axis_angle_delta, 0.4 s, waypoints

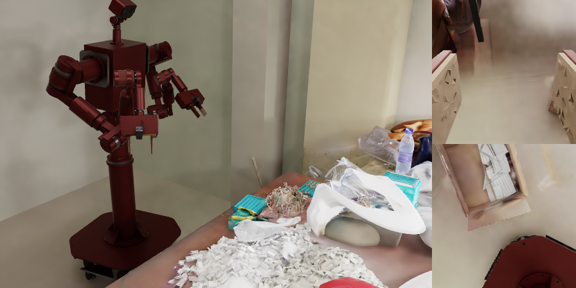R 429 -436 263, 8 -16 -98, -89 -45 0, 74. L 422 137 260, 72 -26 -64, -34 -94 0, 38. Base. Head 0 34. Camera 1316 -1764 863, -37 86 -34, 92 39 0

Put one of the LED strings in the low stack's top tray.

right position: 0.0 0.0 0.0; rotation: -0.89 -0.42 -0.17 0.5; gripper: 7.4
left position: 0.0 0.0 0.0; rotation: -0.12 -0.35 -0.93 0.1; gripper: 3.6
base: 1.8 0.8 -0.1
